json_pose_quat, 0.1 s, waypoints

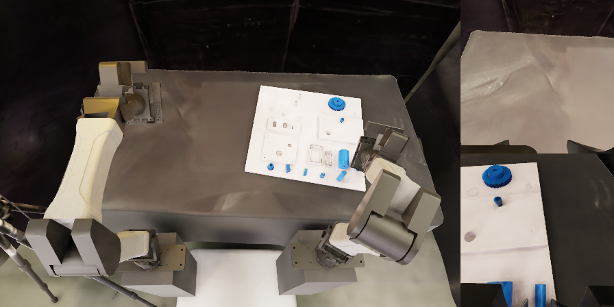R 277 -400 24, 67 -22 -70, -31 -95 0, 28. L 333 248 212, 72 0 -69, 0 -100 0, 73. Camera -145 14 821, 51 0 -86, -1 -100 -1
{"right": {"position": [0.277, -0.400, 0.024], "rotation": [0.060, 0.911, -0.148, 0.380], "gripper": 0.028}, "left": {"position": [0.333, 0.248, 0.212], "rotation": [0.000, 0.920, 0.002, 0.392], "gripper": 0.073}}

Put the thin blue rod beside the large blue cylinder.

{"right": {"rotation": [0.061, 0.911, -0.149, 0.379], "gripper": 0.000}, "left": {"rotation": [0.000, 0.920, 0.002, 0.391]}}
